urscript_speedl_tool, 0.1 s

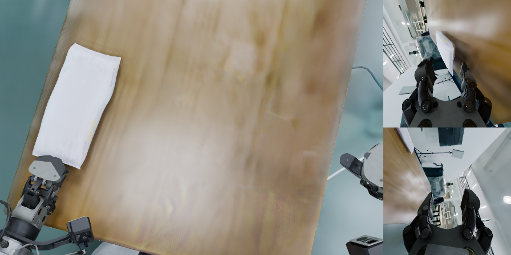R 242 687 59, -83 -13 55, 12 -99 -6, 69. L -252 876 53, 34 37 86, -8 93 -36, 59. Camera 936, 0 99 15, 100 0 0

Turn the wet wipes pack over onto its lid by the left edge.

speedl(in_tool([0.000, 0.000, 0.000, 0.00, 0.00, 0.00]), a=5) # right
rq_move(108) # right
speedl(in_tool([0.009, -0.142, -0.071, -0.18, 0.02, -0.01]), a=5) # left
rq_move(128) # left
